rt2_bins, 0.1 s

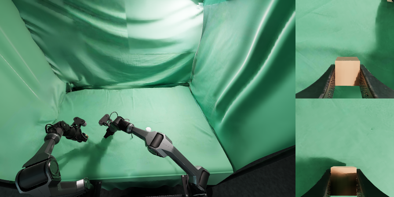R 347 202 37, 27 40 -88, 82 -58 -1, 29. L 276 353 101, 27 -16 -95, -48 -88 1, 29. Camera -109 -34 896, 65 -3 -76, -6 -100 -1

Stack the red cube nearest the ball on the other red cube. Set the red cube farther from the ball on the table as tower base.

0 129 129 126 128 128 128 191 128 129 128 128 128 128 192
